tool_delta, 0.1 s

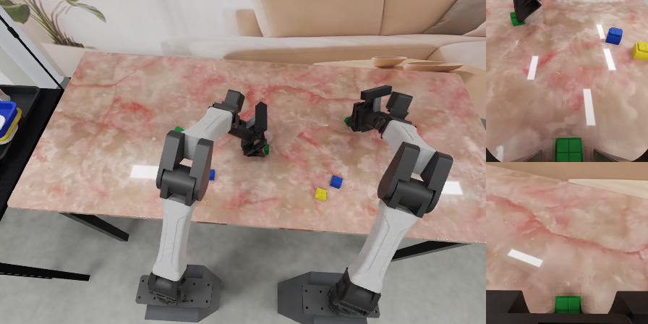R 414 770 569, -25 59 77, 95 0 31, 31. L 73 768 458, 82 57 -3, -4 0 -100, 61. Camera 787, 1 89 46, 100 -1 0

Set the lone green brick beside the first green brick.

R500500500500500500491 L500500500500500500501
